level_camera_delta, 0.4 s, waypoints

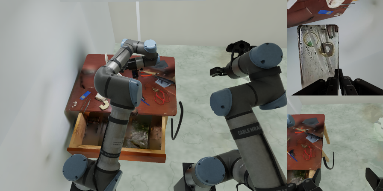R 353 629 535, 1 87 50, 100 2 -5, 88. L -232 843 787, -98 6 -19, 16 -31 -94, 5. Camera 1068, -2 83 56, 100 2 0

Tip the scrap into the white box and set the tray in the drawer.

L468442426527476483495
